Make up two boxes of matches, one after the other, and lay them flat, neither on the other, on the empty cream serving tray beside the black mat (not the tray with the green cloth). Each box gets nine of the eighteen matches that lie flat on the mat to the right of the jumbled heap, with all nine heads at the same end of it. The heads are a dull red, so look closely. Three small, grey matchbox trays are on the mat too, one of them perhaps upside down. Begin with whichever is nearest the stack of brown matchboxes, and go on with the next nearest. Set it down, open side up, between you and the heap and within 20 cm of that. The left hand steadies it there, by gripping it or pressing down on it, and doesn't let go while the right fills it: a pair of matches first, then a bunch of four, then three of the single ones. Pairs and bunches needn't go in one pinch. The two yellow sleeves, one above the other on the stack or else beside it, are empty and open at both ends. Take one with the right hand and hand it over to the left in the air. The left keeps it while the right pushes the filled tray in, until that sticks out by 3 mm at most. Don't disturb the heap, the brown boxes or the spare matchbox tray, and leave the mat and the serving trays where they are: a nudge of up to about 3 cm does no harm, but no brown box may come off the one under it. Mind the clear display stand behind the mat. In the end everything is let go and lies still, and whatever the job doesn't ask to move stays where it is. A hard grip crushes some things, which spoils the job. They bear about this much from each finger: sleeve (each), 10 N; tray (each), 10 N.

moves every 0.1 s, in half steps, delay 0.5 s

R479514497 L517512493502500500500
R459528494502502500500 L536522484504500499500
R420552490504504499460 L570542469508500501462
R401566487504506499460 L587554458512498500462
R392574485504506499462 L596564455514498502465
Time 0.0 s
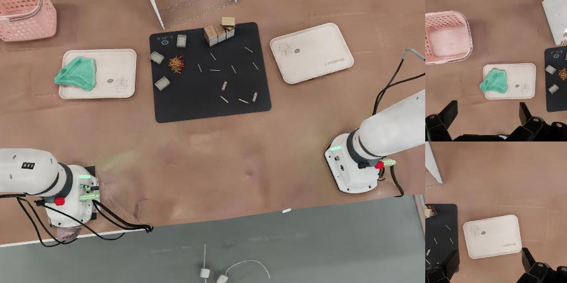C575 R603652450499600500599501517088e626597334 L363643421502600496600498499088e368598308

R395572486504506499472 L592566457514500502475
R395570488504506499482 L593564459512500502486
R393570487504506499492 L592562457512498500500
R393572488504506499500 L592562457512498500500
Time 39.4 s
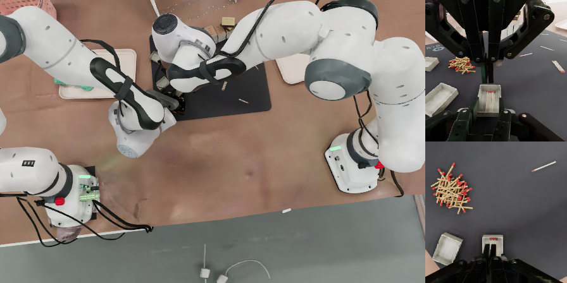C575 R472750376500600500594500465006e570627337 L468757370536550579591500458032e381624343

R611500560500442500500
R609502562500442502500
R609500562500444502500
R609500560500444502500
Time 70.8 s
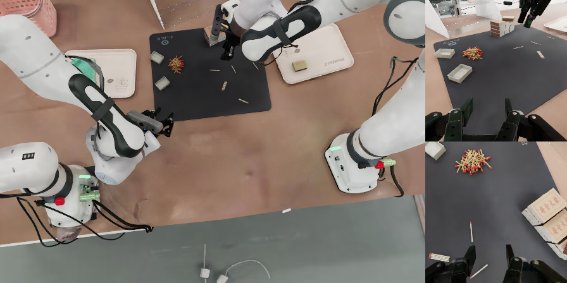C575 R508745406471596505517500598048e603612353 L457749348537550578591500458050e373621341

R364494513500522500500
R367494515500520500500
R371496518502520500500
R419498511500512500500
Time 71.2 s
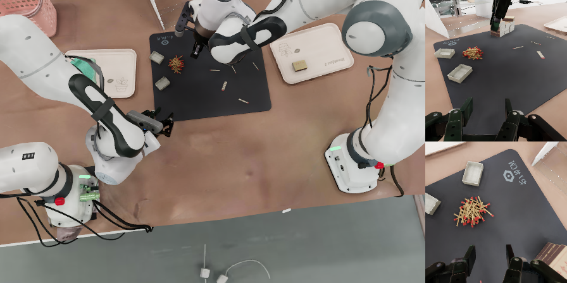C575 R480744408472595510532500595048e587622353 L457749348537550578591500458050e373621341

R449514508500508498500
R459524512498510500500
R462534506
R479536497
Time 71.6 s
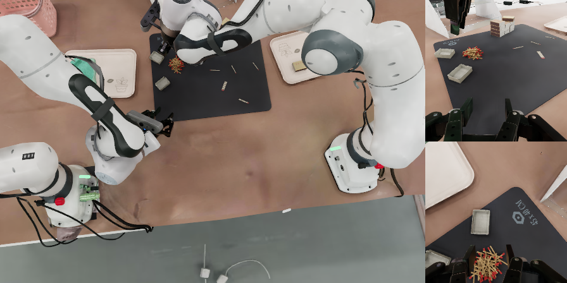C575 R453743410473595514547500588048e571638352 L457749348537550578591500458050e373621341

R503512504
R503494508
R500496498
R501500494
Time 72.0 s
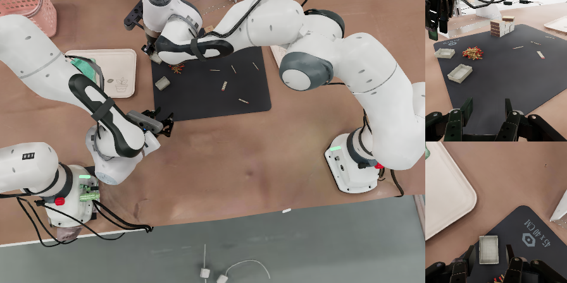C575 R442746412474595516552500585048e563653351 L457749348537550578591500458050e373621341

hold
hold
hold
hold
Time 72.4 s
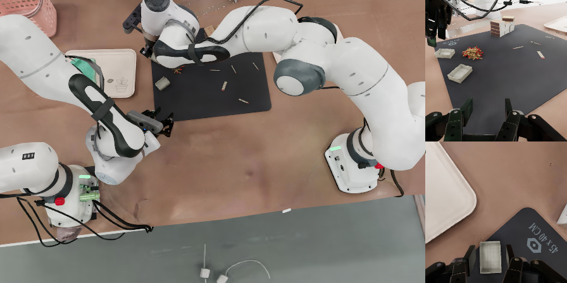C575 R440750412474595517553500585048e561659350 L457749348537550578591500458050e373621341

hold
hold
hold
R500518500500498500500
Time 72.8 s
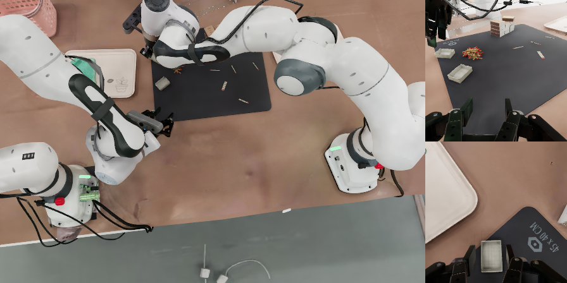C575 R440750411474595516553500585048e561659350 L457749348537550578591500458050e373621341

R500536498500496500500
R498544498
R496536501
R496516503
R498508502
R498504500502498498483
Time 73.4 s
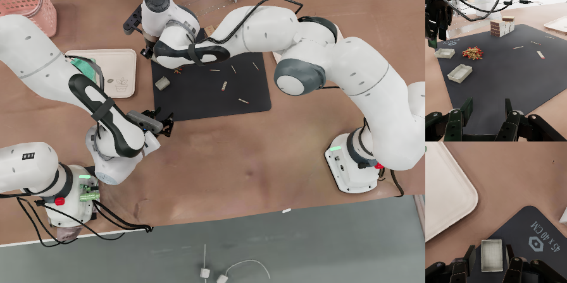C575 R440752411474595516552500585048e561660350 L457749348537550578591500458050e373621341

R500504500502498498483
R498502500500500500487
hold
R500484502 L506502511
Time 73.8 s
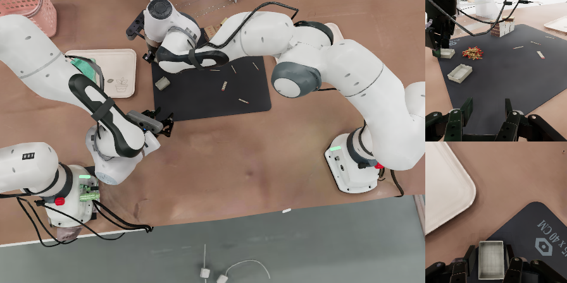C575 R440758411473595515552501586048e561664351 L457749348537550578591500458050e373621341

R500468500 L510504523
R511448490500514498500 L518508540
R523442478500526498500 L524512547
R543464453502552498500 L526514553
